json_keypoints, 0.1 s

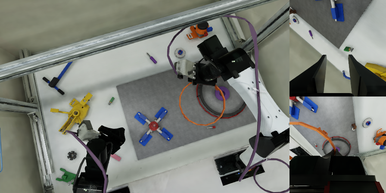R 372 -207 190, 11 24 -97, 94 -35 2, 4. L 269 169 177, 66 -26 -70, -31 76 -57, 43. Camera 233 70 956, 18 -5 -98, -28 -96 0
{"right": {"points": [359.0, -235.8, 305.9, 360.3, -202.9, 189.8, 383.0, -211.4, 190.2]}, "left": {"points": [189.2, 200.8, 261.0, 259.3, 193.3, 158.9, 278.6, 145.5, 195.1]}}

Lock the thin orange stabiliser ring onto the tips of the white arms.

{"right": {"points": [357.1, -201.2, 303.1, 359.7, -168.0, 187.3, 378.4, -175.3, 187.4]}, "left": {"points": [190.6, 207.5, 266.1, 274.1, 197.8, 174.9, 287.6, 150.7, 213.8]}}
